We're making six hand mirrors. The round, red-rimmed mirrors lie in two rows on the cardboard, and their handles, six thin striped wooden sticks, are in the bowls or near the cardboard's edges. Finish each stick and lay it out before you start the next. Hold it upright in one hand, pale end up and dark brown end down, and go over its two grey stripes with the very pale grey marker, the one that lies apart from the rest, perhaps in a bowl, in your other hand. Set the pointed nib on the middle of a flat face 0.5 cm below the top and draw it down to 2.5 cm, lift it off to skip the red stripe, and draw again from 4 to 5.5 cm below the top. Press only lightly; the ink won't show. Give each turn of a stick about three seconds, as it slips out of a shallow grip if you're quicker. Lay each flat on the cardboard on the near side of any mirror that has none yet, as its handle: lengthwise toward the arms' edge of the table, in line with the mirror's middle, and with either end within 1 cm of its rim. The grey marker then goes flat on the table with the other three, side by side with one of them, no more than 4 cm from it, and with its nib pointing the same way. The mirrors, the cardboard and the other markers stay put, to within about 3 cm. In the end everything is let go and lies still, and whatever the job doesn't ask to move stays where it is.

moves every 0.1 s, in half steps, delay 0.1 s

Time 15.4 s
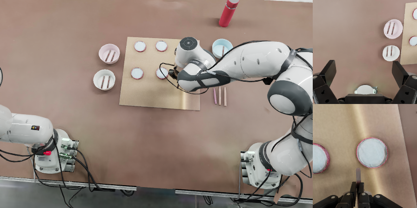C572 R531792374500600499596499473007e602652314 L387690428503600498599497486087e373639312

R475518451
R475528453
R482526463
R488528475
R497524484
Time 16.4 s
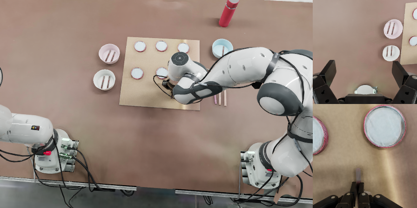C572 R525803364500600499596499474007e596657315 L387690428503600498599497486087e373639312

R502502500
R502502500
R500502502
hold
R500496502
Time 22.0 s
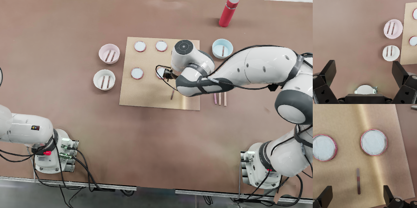C572 R529782369502600503596498473087e604648307 L387690428503600498599497486087e373639312

R517492489494498506500
R505504484494496506500
R497506482492496506500
R495506484494496506500
R495504486494498506500
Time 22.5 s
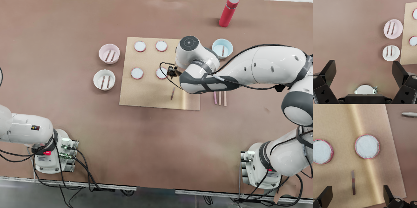C572 R533779370503600502596498473087e607646305 L387690428503600498599497486087e373639312

R497504490496498504500
R498502496
hold
hold
hold
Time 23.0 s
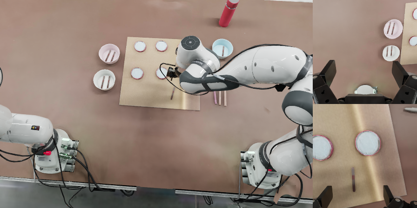C572 R533780369501600500596499474087e608646305 L387690428503600498599497486087e373639312

hold
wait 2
R502500500e502500498
R504500504500496500500e502500500
R510502507500492502500e502500500
R515504513500486502500e502500502
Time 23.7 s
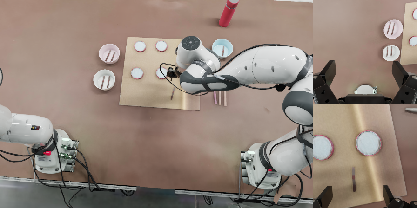C572 R532780369500600500597500475087e608646305 L387690428503600498599497486087e373639312

R523506519500480500500e504500502
R532506526500476500500e504500504
R536506530500472500500e504500504
R540508534500468502500e504500504
R544508535500464502500e504500504
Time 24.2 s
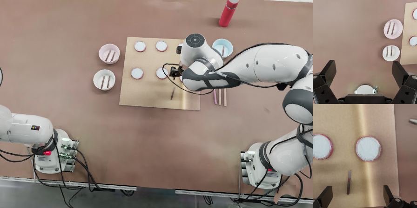C572 R537781372499600499599501489087e609646306 L387690428503600498599497486087e373639312

R548510537500460502500e504500504
R552510537502458500500e506500504
R552510537502454500500e506500504
R554510537502452502500e506500504
R558508536502452502500e506500504
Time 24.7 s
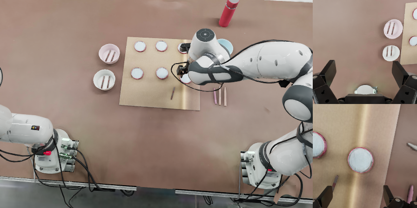C572 R546782379498600499599502517087e610646307 L387690428503600498599497486087e373639312

R562508538502450502500e506500504
R564508538504450502500e506500504
R562508536504448502500e506500504
R562508534504450502500e506500502
R562506532504450500500e506500502
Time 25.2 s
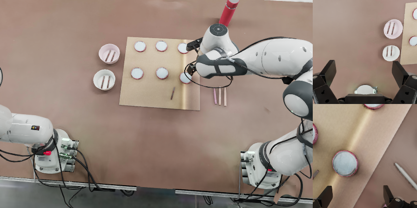C572 R558784386496600499587504549087e612646308 L387690428503600498599497486087e373639312

R562506530504450500500e506498502
R560504528506452500500e506498502
R558504526506454502500e506498500
R556504525506456500500e506498500
R554502523504458500500e504498500
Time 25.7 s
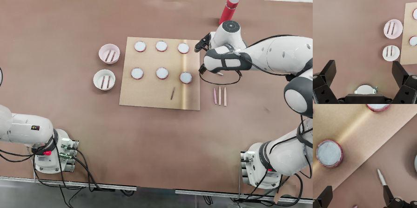C572 R570786392494600501568503574087e614646309 L387690428503600498599497486087e373639312

R549502521504460500500e504498500
R545500519504464500500e504500500
R539500516504468500500e502498500
R533500512504472500500e502498498
R527500510504478498500e500498498
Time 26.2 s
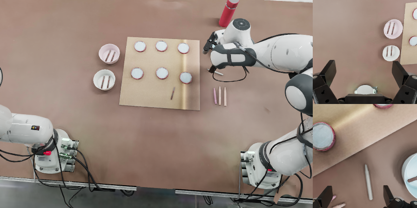C572 R580786396493600501548502588087e615645310 L387690428503600498599497486087e373639312

R521500509504482498500e500500498
R512498505502488498500e498500496
R506498504502492498500e498500496
R502496504
hold
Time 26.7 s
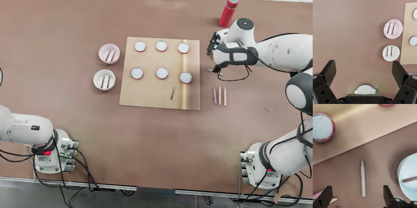C572 R584787397493600502540501592087e616645310 L387690428503600498599497486087e373639312

hold
hold
hold
hold
hold
